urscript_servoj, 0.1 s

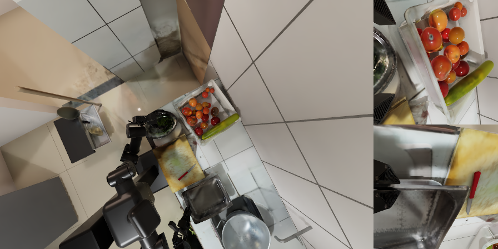R joints 3 -119 70 -144 4 4 -31, 205 -285 78, 58 42 -70, 77 -1 63, 10. L joints 4 7 48 -130 -31 47 -91, 369 443 144, 75 -31 -58, -36 -93 2, 103. Camera 458 278 1339, 2 5 -100, 90 -44 0
servoj([0.0528, -2.0803, 1.2136, -2.5212, 0.0614, 0.0749, -0.5338]) # right
rq_move(231) # right
servoj([0.0739, 0.1158, 0.8369, -2.2606, -0.5433, 0.8277, -1.5926]) # left
rq_move(0) # left

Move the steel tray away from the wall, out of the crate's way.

servoj([0.1110, -2.0662, 1.3029, -2.5143, 0.1419, 0.0977, -0.6017]) # right
rq_move(255) # right
